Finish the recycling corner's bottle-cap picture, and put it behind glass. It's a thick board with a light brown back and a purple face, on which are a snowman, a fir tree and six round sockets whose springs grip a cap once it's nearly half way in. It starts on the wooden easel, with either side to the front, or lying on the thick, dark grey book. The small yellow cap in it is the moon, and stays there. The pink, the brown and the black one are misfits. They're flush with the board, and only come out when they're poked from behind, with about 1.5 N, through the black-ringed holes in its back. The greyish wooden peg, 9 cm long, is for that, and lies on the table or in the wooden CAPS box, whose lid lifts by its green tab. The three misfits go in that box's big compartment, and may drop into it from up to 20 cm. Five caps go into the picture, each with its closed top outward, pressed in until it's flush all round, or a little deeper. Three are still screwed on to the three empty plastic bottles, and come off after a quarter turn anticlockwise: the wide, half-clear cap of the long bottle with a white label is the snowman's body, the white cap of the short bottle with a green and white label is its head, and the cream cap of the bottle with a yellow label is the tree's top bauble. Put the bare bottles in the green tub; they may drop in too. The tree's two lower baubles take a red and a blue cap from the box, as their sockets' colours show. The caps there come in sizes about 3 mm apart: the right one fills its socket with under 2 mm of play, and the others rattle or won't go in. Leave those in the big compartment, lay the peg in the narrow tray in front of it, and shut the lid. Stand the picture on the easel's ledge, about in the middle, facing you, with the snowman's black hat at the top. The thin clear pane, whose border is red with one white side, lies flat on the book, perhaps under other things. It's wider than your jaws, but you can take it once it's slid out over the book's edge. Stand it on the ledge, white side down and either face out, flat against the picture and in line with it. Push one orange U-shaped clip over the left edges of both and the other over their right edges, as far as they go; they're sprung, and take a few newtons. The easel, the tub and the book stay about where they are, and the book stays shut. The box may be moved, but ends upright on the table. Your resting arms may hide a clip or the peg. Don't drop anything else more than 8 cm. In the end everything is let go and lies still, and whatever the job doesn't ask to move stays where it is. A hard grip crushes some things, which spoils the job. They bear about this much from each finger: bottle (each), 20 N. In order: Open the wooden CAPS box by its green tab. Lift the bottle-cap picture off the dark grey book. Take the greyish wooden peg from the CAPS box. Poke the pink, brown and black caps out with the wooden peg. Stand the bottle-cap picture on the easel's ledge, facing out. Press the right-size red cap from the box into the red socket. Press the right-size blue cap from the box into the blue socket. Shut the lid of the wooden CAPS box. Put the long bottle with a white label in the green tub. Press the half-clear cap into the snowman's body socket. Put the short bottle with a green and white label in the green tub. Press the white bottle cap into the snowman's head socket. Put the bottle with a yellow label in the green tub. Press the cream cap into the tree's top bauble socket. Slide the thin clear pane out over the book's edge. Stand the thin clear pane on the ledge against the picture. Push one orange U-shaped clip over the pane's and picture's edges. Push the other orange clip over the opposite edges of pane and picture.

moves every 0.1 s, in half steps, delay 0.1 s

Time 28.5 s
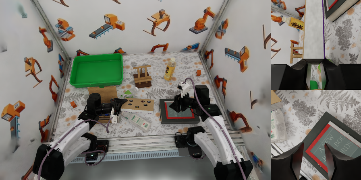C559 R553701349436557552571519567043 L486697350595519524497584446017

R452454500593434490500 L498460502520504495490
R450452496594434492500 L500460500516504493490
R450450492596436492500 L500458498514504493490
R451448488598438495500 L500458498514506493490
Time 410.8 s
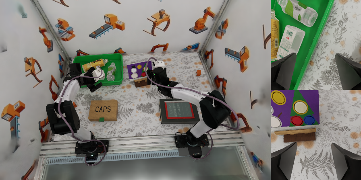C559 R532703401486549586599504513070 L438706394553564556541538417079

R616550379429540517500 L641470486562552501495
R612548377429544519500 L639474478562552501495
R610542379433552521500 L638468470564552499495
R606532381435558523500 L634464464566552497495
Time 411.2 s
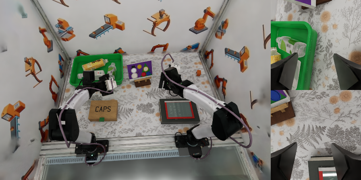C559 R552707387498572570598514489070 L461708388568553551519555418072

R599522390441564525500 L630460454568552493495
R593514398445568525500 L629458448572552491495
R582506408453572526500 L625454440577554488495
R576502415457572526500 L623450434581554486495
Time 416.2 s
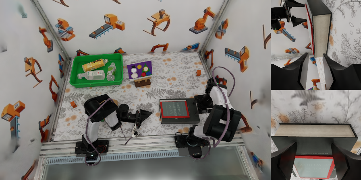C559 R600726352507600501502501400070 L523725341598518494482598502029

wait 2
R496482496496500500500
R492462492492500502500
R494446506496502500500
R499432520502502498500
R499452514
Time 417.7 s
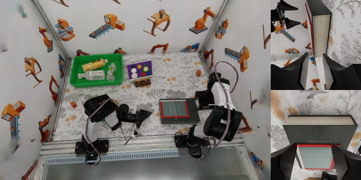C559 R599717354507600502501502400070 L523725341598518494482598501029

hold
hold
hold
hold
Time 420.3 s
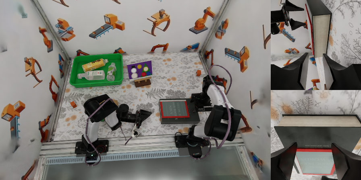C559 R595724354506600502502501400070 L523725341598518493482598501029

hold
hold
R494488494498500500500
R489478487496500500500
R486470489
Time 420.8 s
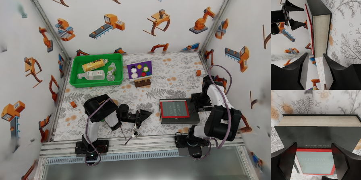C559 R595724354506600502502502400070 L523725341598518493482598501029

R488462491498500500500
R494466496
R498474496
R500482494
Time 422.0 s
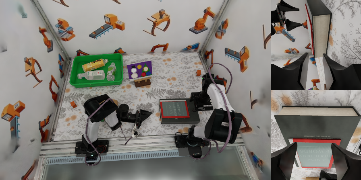C559 R593719353506600501502501400070 L523725341598518493482598501029

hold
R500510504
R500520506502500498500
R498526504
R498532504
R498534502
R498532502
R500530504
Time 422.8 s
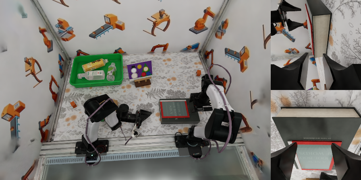C559 R592721353506600501502501400070 L523725341598518493482598501029

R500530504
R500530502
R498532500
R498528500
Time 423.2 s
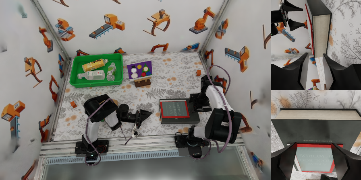C559 R592723353506600502502502400070 L523725341598518493482598501029

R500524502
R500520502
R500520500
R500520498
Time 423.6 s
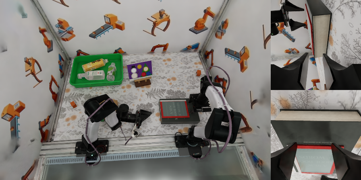C559 R592724353506600503502503400070 L523725341598518493482598501029

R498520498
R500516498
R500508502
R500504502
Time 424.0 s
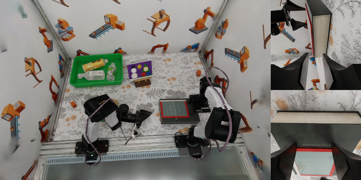C559 R592726353506600502502502400070 L523725341598518493482598501029

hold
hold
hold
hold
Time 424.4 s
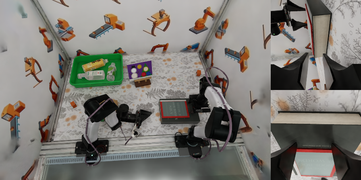C559 R592726353507600503502502400070 L523725341598518493482598501029

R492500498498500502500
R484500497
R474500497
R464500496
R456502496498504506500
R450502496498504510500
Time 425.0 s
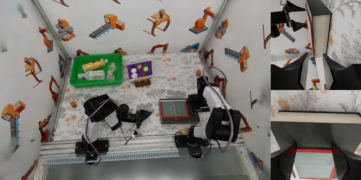C559 R591726354512599502504502400070 L523725341598518493482598501029

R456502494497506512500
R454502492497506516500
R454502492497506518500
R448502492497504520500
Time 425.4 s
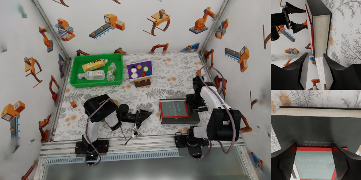C559 R589726354515599503504502400070 L523725341598518493482598501029

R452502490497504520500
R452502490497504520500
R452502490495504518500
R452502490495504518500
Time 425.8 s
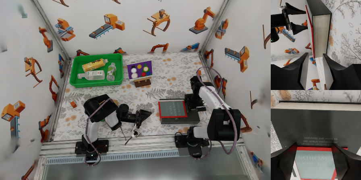C559 R586726355515599503504503400070 L523725341598518493482598501029

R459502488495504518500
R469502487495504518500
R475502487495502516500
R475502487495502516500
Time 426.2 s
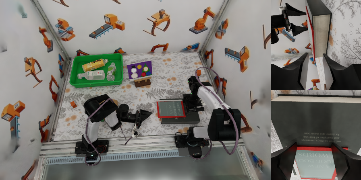C559 R584726355514599504503503400070 L523725341598518493482598501029

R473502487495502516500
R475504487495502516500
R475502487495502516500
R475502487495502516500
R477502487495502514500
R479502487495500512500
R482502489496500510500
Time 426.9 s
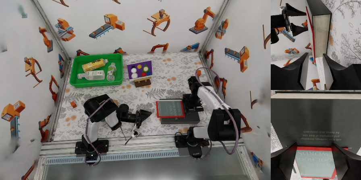C559 R583726355511599503502503400070 L523725341598518493482598501029

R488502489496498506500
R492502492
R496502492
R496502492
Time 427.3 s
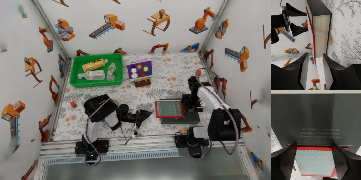C559 R581726354508600503501503400070 L523725341598518493482598501029

R496502492
R498500492
R498502492
R498502492
R498500492
R498500492
R498502492
R498500494
R500500494
R500500494 L512502505500504500500
R500500494 L526502511500506500500
R500500494 L539502516500508500500
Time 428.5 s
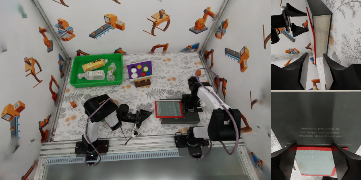C559 R581726354507600503501503400070 L523725341598518493483598502029

R500500494 L541512512498508502500
R500500494 L528526503496506506500
R502500494 L524538493492504510500
R502500494 L523542489492502510500
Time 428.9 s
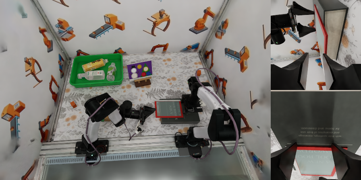C559 R581726354507600503501503400070 L529721345599514492487599505029

R502500494 L526538491494502508500
R502500494 L522538497494500508500
R502500494 L528538495494500508500
R500500494 L534538494494500508500
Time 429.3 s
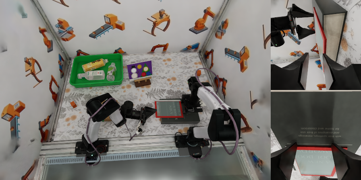C559 R581726354507600503501502400070 L531721344599514490487599506029

R498500494 L536538492492500510500
R496502496 L537538490492500510500
R492502496498496506500 L533538487492502510500
R488502495498496508500 L529538487490502510500
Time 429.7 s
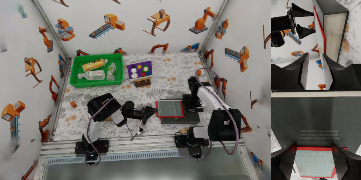C559 R582726354511599502500502400070 L532721345599513491487599507028

R486502495498496510500 L527538487490502510500
R486502495498496510500 L527538487490502510500
R486502495498496510500 L527538487490502510500
R486502495498496510500 L527538487490502510500
R484502495498496510500 L527540487490502510500
R484502495498496510500 L525538487490502510500
R484502495498496510500 L525538487490502510500
R484502495498496510500 L525538487490502510500
R484502495498496510500 L525538487490502510500
R484502495498496510500 L525538487490502510500
R484502495498496510500 L525538487490502510500
R484502495498496510500 L500500500500500500500
R484502495498496510500
R484502495498496510500
R484502495498496510500
R484502495498496510500
R484502495498496510500
R484502495498496510500
R484502495498496510500
R484502495498496510500
R484502495498496510500 L496504498498500502505
R484502495498496510500 L490504500498500502505
R484502495498496510500 L486510499496500504500
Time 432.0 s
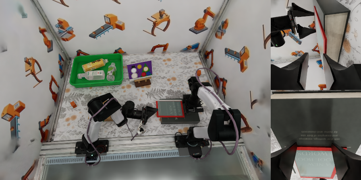C559 R583726354511599502500502400070 L533721345599513491488599507031

R484502495498496510500 L484516495496502506500
R484502495498496510500 L484520493494502508500
R486502497498496508500 L484524493492502510500
R488502497498496508500 L484526493492500510500
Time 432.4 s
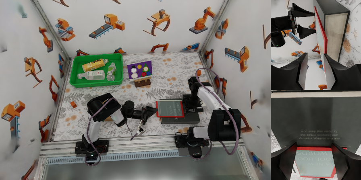C559 R582726354510599502500502400070 L532721345599513490488599507033

R488502497498496508500 L484528493492500510500
R488502497498496506500 L486530491492500510500
R490500498498496506500 L490528492494500510500
R492500498 L490526494494500510500
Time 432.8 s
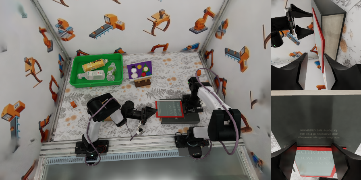C559 R582726354509600502500502400070 L531722344598514490486599505033

R492500498 L488526493494500510500
R494500498 L488526493492500510500
R494500498 L488526493492500510500
R494500498 L490526494492500510500
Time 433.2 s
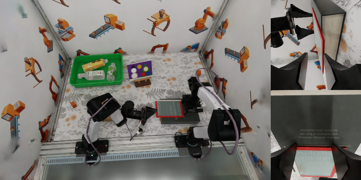C559 R581726353508600502501502400070 L531723344598515490485599505033

L490518496494500506500
R508500502 L494508498
R512498503502500492500
R512498503502500492500
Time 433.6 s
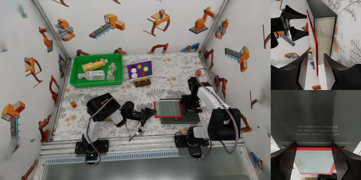C559 R579727353504600501502501400070 L530726343598519489482598502033

R512498503502500492500
R510498502502500494500
R508498502
R508498502
R508498502
R508498502
R508498502
R508498502500500498500 L504498502502498498500
R510500500500500500500 L508498502504496498500
R514494499 L510500500502494498500
R514490497498500500500 L512502499502492500500
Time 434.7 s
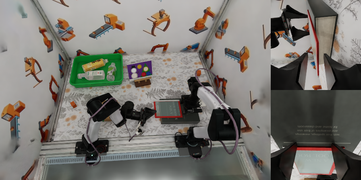C559 R580727353504600501503501400070 L530725343598518489483598503033

R514480497 L514506501500490500500
R510468502 L516512497500490502500
R508462504 L516514499498490502500
R503460512506504504500 L514514501498490502500
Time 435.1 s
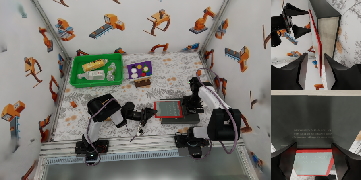C559 R582726351506600497504497400070 L531724343598517491483599504033

R499462512506504506500 L514512501498492502500
R499464512506504506500 L512510501498492502500
R499468512506504506500 L512508501498494502500
R497470514508504506500 L510508502
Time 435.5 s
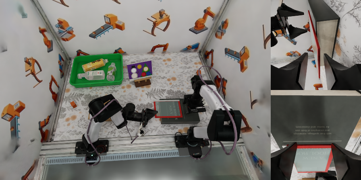C559 R583722351506600497504497400070 L532725342598517492483598503033

R497468516508504506500 L508508504
R497466518510504504500 L508508502
R497468520510504504500 L510508502
R495474516508504506500 L508506502
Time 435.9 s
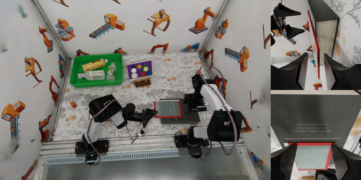C559 R583720351506600497504497400070 L532726342598518493482598503033

R495478516508504506500 L508502504
R495482516508504506500 L506496506
R495482516508504506500 L506494504
R495482518508504506500 L504496500
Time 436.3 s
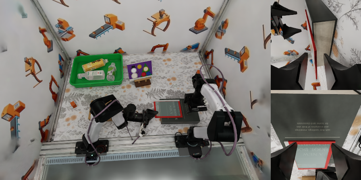C559 R583719351506600497504497400070 L533727342598519495482598502033

R495482518508504506500
R495486516508504506500
R492492508506502506500
R492496504504502504500
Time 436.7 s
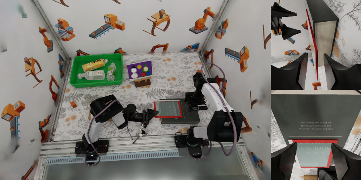C559 R584717352506600499503499400070 L533726342598518495482598502033

R494498504
R496500502
hold
hold
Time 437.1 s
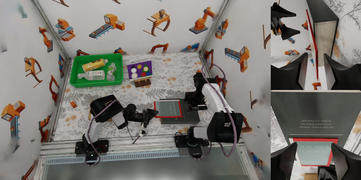C559 R583717353505600500503500400070 L533726342598518495482598502033

hold
hold
L500500500500500500467
L500500500500500500467
L500500500500500500488
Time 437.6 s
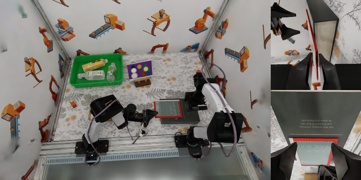C559 R583717353505600500503500400070 L534726343598517495483598503009

L496510500498500504495
L496512498
L496512498
L496512498
